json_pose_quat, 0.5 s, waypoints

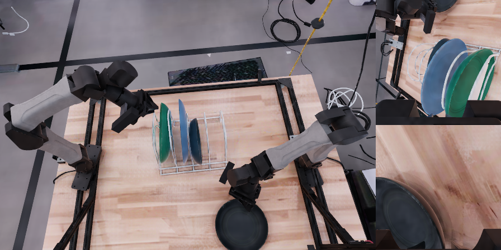R -168 -217 26, -40 23 -89, 78 -42 -46, 40. L 120 120 306, -15 -61 -78, -27 78 -56, 19. Camera -298 -56 1028, 43 7 -90, 0 -100 -8
{"right": {"position": [-0.168, -0.217, 0.026], "rotation": [0.205, -0.835, -0.498, 0.117], "gripper": 0.040}, "left": {"position": [0.120, 0.120, 0.306], "rotation": [0.118, 0.106, -0.936, 0.313], "gripper": 0.019}}

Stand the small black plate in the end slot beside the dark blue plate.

{"right": {"position": [-0.165, -0.215, 0.035], "rotation": [0.217, -0.827, -0.508, 0.105], "gripper": 0.000}, "left": {"rotation": [0.119, 0.107, -0.936, 0.312]}}
